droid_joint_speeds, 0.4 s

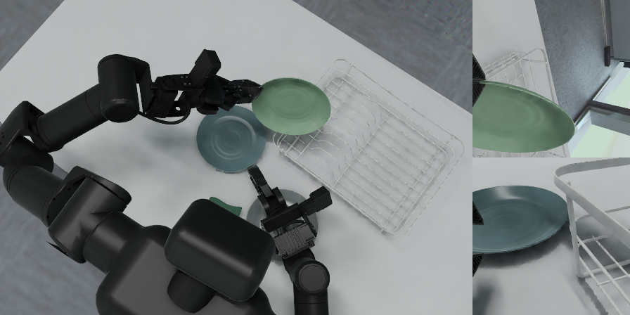R joints 11 -21 29 -123 -101 24 -43, 323 69 58, 43 69 -58, -26 -52 -81, 26. L joints -2 54 4 -137 80 55 12, 453 159 241, 68 -55 -49, -55 -82 16, 3. Camera 26 -74 1433, 22 15 -96, 56 -83 0

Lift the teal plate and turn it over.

[0.00, 0.00, 0.00, 0.00, 0.00, 0.00, 0.00, 0.76, -0.61, -0.11, -0.60, -0.04, -0.28, 0.21, 0.06, 1.00]
